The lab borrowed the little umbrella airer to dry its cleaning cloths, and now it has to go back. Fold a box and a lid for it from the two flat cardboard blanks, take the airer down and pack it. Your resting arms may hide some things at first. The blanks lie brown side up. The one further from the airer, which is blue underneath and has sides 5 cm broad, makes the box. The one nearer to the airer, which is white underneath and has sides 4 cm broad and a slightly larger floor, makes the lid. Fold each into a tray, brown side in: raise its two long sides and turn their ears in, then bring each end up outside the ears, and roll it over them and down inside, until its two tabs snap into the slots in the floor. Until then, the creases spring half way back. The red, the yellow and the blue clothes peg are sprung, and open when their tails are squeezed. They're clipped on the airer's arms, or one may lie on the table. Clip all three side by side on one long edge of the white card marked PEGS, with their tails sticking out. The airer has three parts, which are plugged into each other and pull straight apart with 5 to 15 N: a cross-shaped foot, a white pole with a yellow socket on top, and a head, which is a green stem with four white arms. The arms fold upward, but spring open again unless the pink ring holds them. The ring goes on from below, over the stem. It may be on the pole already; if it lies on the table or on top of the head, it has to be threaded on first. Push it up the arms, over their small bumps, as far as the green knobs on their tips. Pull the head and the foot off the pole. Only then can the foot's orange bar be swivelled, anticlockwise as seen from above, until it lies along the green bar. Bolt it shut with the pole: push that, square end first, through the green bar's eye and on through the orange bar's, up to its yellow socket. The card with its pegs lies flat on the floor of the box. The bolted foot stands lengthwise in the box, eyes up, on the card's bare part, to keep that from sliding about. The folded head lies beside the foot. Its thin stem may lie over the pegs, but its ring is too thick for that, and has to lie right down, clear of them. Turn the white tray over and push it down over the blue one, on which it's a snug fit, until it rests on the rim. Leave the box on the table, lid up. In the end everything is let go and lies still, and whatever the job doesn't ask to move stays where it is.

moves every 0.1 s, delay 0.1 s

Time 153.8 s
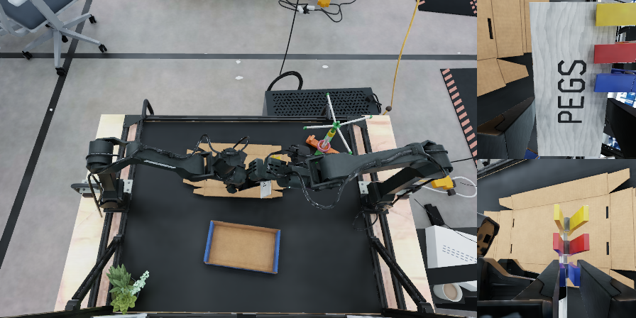C566 R529712334457576549587548501016 L521725328586551499551414500053

R500500500500500500512
hold
hold
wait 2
R505493500
R509485500
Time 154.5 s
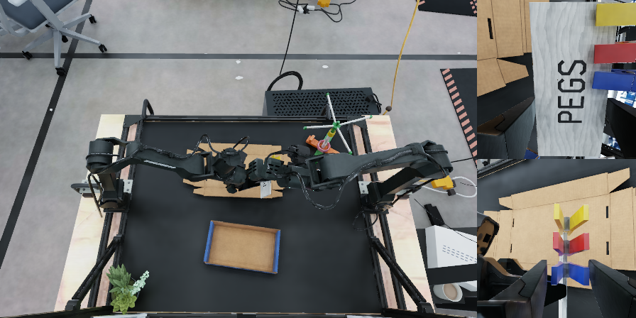C566 R529712334457576549588548501031 L521725328586551499551414500053

R510482500
R509484500
R505491500
R502496500
hold
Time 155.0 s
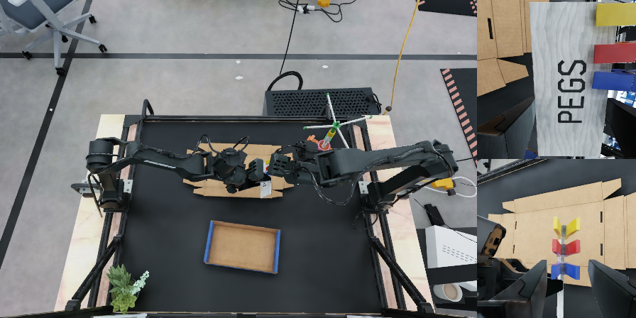C566 R532705334457576549588548501031 L521725328586551499551414500053

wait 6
R505500508501502498500
R520501529504508493500
R541500552508516486500
R562497566511522479500
R577492567511524475500
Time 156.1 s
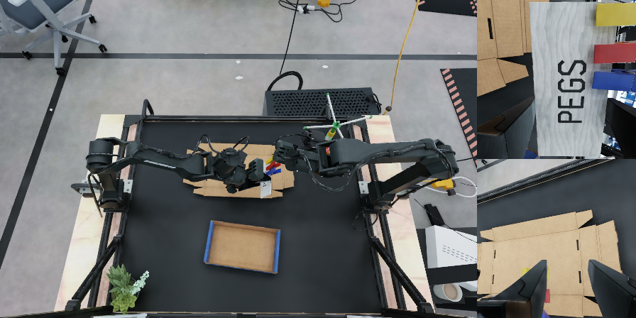C566 R544705348476577559592537490031 L521725328586551499551414500053

R584488559509524473500
R581486544506521474500
R567486529504516479500
R542490515502510487500
R517496505501504495500
